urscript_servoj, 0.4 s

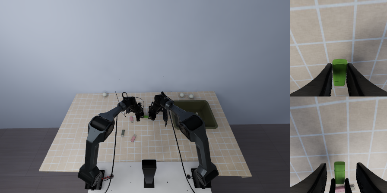R joints 28 126 -98 17 60 113, 387 -26 62, 2 28 -96, -100 4 -1, 41. L joints -24 124 -93 -23 53 -101, 392 33 45, 3 -35 -94, 100 -4 5, 17. Camera -70 9 866, 62 0 -78, -1 -100 -1
servoj([0.4926, 2.1910, -1.7063, 0.3040, 1.0411, 1.9732]) # right
rq_move(150) # right
servoj([-0.4181, 2.1662, -1.6161, -0.3935, 0.9181, -1.7675]) # left
rq_move(211) # left

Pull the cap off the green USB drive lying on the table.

servoj([0.5011, 2.2292, -1.6957, 0.3130, 0.9994, 1.9649]) # right
rq_move(147) # right
servoj([-0.4351, 2.1809, -1.6414, -0.3811, 0.9325, -1.7817]) # left
rq_move(255) # left
